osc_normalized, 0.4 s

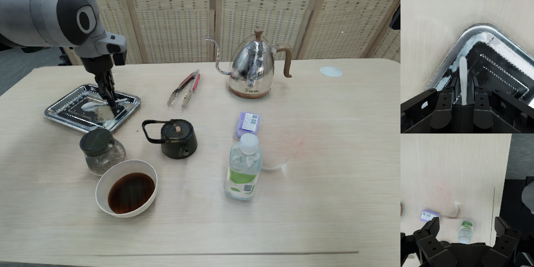R 331 -250 316, 1 -1 -100, -100 -3 -1, 85. L 631 289 23, -1 4 -100, -98 -21 0, 23. Camera 117 -11 403, 68 2 -73, 1 -100 -2

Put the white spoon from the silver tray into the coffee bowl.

[0.000, 0.000, 0.000, 0.000, 0.000, 0.000, -1.00, 0.004, 0.014, 0.012, 0.001, -0.005, -0.005, 1.00]
